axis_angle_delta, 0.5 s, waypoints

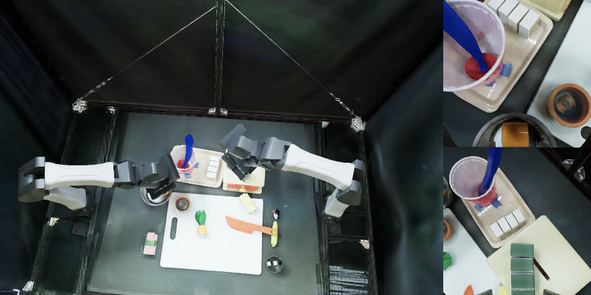R 120 -112 206, 31 37 -88, 74 -67 -2, 60. L 74 181 80, 23 -44 -87, -90 -44 -1, 52. Camera -266 -26 1324, 38 -1 -93, 3 -100 2

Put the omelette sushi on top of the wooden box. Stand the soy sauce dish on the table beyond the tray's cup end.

right position: -11.8 -6.3 -7.8; rotation: 0.43 -0.53 -0.73 14.3; gripper: 6.5
left position: -1.8 -3.7 5.2; rotation: 0.06 0.01 -1.00 22.1; gripper: 5.2
